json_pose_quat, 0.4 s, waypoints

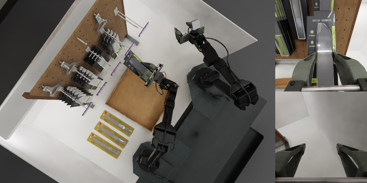R 288 -433 272, 75 -35 -56, -48 -87 -9, 68. L 346 -115 277, 99 1 -10, 1 -100 3, 38. Camera 251 54 1436, 3 -4 -100, -82 -57 0
{"right": {"position": [0.288, -0.433, 0.272], "rotation": [0.077, 0.850, -0.239, 0.462], "gripper": 0.068}, "left": {"position": [0.346, -0.115, 0.277], "rotation": [0.007, 0.743, 0.015, 0.669], "gripper": 0.038}}

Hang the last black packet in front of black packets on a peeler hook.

{"right": {"rotation": [0.076, 0.850, -0.239, 0.463], "gripper": 0.069}, "left": {"position": [0.399, -0.117, 0.359], "rotation": [0.008, 0.544, -0.006, 0.839], "gripper": 0.000}}
